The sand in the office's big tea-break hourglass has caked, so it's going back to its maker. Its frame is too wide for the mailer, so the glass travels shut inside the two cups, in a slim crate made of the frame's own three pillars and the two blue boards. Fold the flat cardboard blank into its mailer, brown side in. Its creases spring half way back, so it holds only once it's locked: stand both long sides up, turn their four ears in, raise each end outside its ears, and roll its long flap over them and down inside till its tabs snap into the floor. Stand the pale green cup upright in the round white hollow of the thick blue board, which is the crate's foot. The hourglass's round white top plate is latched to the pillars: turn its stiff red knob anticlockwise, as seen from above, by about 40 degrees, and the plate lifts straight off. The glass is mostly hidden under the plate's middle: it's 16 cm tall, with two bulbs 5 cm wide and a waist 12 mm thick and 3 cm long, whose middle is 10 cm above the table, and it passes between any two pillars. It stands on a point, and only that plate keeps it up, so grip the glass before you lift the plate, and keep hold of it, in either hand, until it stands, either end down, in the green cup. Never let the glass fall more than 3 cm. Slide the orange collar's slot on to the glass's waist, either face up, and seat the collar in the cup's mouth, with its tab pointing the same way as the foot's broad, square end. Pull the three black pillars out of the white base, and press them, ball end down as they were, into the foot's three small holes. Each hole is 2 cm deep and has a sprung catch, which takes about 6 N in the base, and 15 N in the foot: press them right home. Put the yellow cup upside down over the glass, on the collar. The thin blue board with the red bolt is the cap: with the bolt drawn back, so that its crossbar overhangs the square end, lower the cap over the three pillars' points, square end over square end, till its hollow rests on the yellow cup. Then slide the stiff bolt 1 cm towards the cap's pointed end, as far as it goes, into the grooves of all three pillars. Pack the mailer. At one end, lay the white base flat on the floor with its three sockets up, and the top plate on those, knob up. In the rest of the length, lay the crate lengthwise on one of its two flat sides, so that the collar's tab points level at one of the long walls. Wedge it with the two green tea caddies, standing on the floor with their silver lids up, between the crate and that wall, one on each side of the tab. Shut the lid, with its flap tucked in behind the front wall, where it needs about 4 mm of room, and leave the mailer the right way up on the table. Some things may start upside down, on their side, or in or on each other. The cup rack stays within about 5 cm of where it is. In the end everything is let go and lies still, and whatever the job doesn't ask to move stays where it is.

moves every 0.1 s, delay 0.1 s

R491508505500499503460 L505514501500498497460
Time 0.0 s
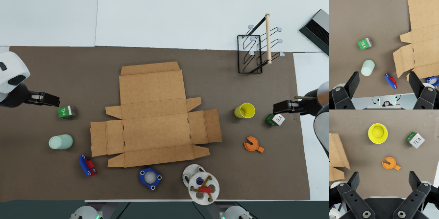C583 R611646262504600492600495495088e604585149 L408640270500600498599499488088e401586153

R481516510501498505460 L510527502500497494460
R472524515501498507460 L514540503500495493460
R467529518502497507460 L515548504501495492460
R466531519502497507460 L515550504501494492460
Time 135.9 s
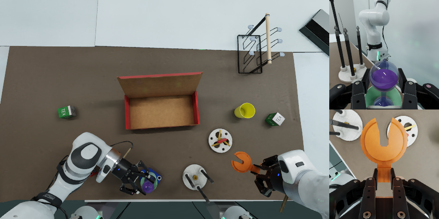C583 R585660209493600500550504586024e620592093 L490688187579514440440496420052e411587155

R460482468506504502490
R460484468506504502490
R460486468506504502490
R459489468506504502490
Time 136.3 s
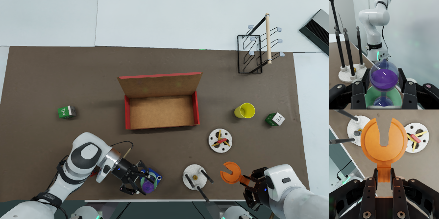C583 R573658200493600500551504586024e621595089 L490688187579514440440496420052e411587155

R459491469506504502490
R460494469505504502490
R460497470505504502490
R461500470505503502490
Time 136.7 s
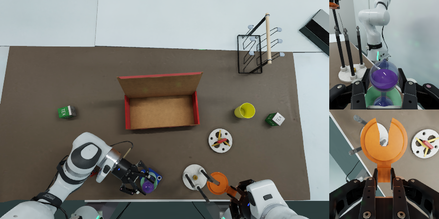C583 R560658191493600500551504586024e622596086 L490688187579514440440496420052e411587155

R461501471506503502490
R460505473506504502490
R460507476507504503490
R460510478507504503490
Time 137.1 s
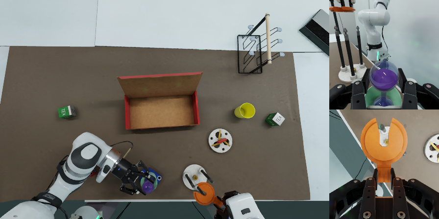C583 R549662182494600499551504586024e623597086 L490688187579514440440496420052e411587155

R461514481507504503490
R461517482506504503490
R460519484506504503490
R460523487505504503490
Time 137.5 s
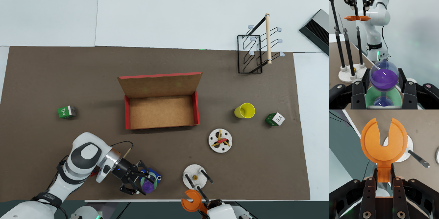C583 R538668175494600501551502586024e622597086 L490688187579514440440496420052e411587155

R460527490505504503490
R460530491504504503490
R462533494503504503490
R464535496503503503490
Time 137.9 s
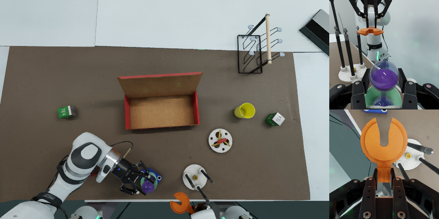C583 R529677170494600503552501586024e620595088 L490688187579514440440496420052e411587155

R466536498503503503490
R474525500503503503490
R477522502503504503490
R479519503503504504490
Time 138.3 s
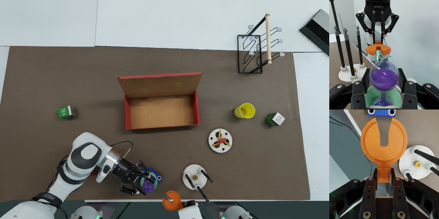C583 R523688169495600502552501586024e615591093 L490688187579514440440496420052e411587155

R480518504503504504490
R482517504503503504490
R484512504503503504490
R485509505503503504490
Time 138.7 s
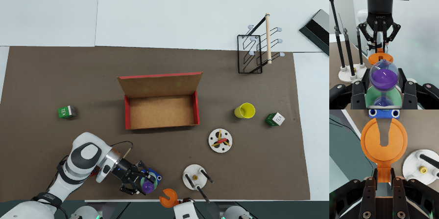C583 R520695169495600502552501585024e612589097 L490688187579514440440496420052e411587155

R486506505504503504490
R487505505504504504490
R488505505504504503490
R489503505504504503490
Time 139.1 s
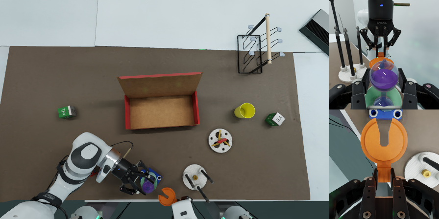C583 R519698169494600502552501585024e610588099 L490688187579514440440496420052e411587155

R488503506504503503490
R488504508504503504490
R489502508504503504490
R490500508504503504490
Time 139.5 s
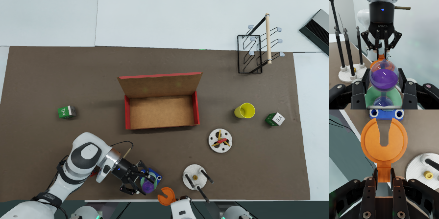C583 R519700169494600502552501585024e609587100 L490688187579514440440496420052e411587155

R490498507504503503490
R490496507504503503490
R491495507504503503490
R491495507504503504490
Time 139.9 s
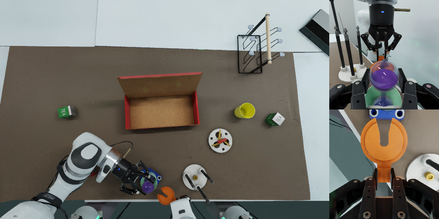C583 R518700169494600502552501585024e609587101 L490688187579514440440496420052e411587155

R492495506503503503490
R495496504502502502490
R498496503
R499496501
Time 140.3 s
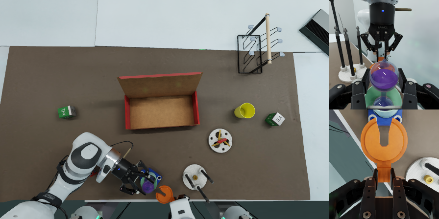C583 R516700170492600505554501584024e608587100 L490688187579514440440496420052e411587155

R500497500
R500497500
R501498500
R501498500
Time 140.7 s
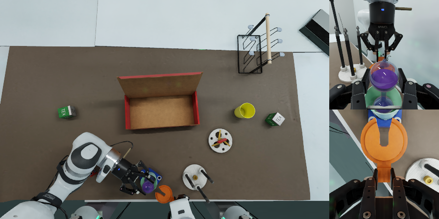C583 R516699171491599505554501584024e608587100 L490688187579514440440496420052e411587155

R502499499
R502499499
R502499499
R502500499
R502500499
R503501499
R503501499
R495502504500501499490
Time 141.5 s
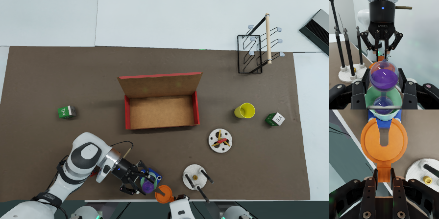C583 R516699171491599505554500584024e608588099 L490688187579514440440496420052e411587155

R487503509
R482502512
R477502515
R470504518
